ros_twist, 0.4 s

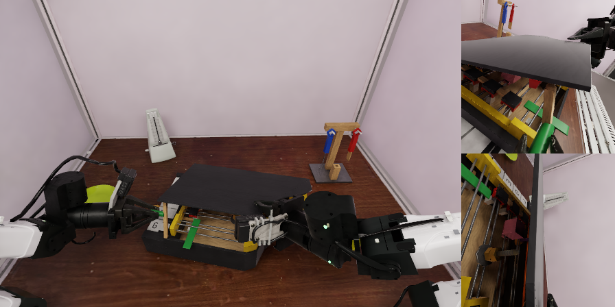R 187 -74 203, 73 62 -28, 40 -6 91, 12. L 207 173 159, 14 -98 -14, -92 -18 34, 20. Camera -163 -8 630, 78 -1 -62, -2 -100 -1

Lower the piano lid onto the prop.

right_twist: {linear: {x: 0.000, y: 0.000, z: 0.000}, angular: {x: 0.00, y: 0.00, z: 0.00}}
right_gripper: {position: 0.011}
left_twist: {linear: {x: 0.000, y: 0.000, z: 0.000}, angular: {x: 0.00, y: 0.00, z: 0.00}}
left_gripper: {position: 0.015}
